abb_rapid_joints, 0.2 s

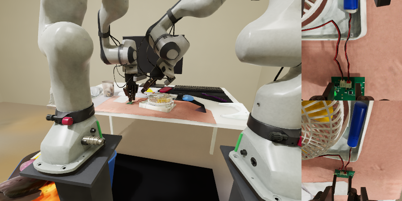R joints -12 34 65 -131 76 187 61, 406 150 111, 13 62 -77, -98 18 -2, 42. L joints -38 13 27 -148 -14 159 111, 442 243 36, 0 0 -100, -95 33 0, 30. Camera -405 -28 333, 93 16 -33, 17 -99 0
T_ROB_R: MoveAbsJ [-11.7,34.2,64.7,-131.4,75.8,186.8,61.4], vmax, fine, tool0;
T_ROB_R: g_MoveTo 41.5;
T_ROB_L: MoveAbsJ [-37.5,12.8,27.1,-148.0,-14.4,159.0,111.4], vmax, fine, tool0;
T_ROB_L: g_MoveTo 30.3;

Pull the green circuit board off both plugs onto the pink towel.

T_ROB_R: MoveAbsJ [-11.4,34.1,64.5,-130.9,75.7,186.7,61.6], vmax, fine, tool0;
T_ROB_R: g_MoveTo 41.9;
T_ROB_L: MoveAbsJ [-37.5,13.1,27.1,-147.9,-14.4,159.1,111.5], vmax, fine, tool0;
T_ROB_L: g_MoveTo 30.0;
